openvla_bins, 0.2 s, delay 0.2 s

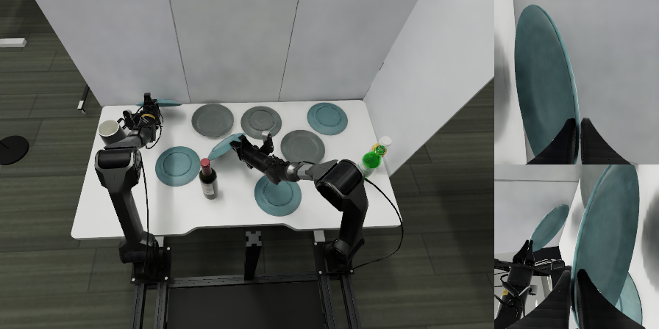R -44 -72 1042, -64 -44 63, 21 68 70, 4. L -360 -238 1122, -9 -64 76, -1 -76 -65, 3. Camera 1032, 2 -49 -87

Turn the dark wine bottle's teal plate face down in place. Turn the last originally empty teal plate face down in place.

129 129 129 127 129 126 41 128 130 129 126 129 128 40
